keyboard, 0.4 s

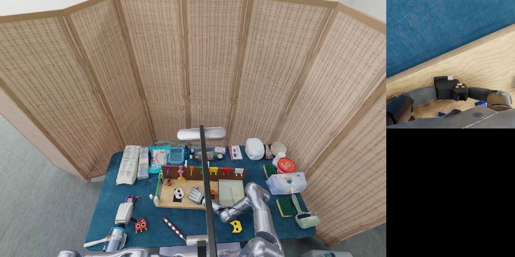R -7 1198 487, 2 100 4, -89 0 46, 38, tips -13 96 123, -23 134 135, -28 82 85, -45 82 78, -63 85 73. L -324 1062 383, 57 72 39, -13 -39 91, 103, tips 0 66 143, 9 159 146, 16 84 79, 34 90 74, 51 88 66. Camera 1252, -2 73 69, 100 2 0

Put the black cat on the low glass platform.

R> r15 x38
